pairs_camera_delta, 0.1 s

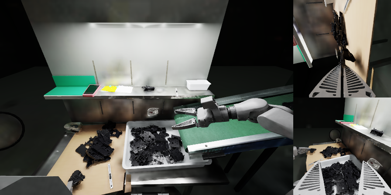R 158 117 642, -85 20 49, 32 -54 77, 119. L -392 448 608, -40 -30 87, -10 95 29, 4. Base. Camera 759, 0 -86 -51

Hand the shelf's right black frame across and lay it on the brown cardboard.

R: position x=+0 y=+0 z=+0 grip=+1 | L: position x=-2 y=+3 z=+5 rotation rx=+0.5 ry=-0.2 rz=+0.2 grip=-4 | base forward=+0 left=+0 turn_left=+0.0
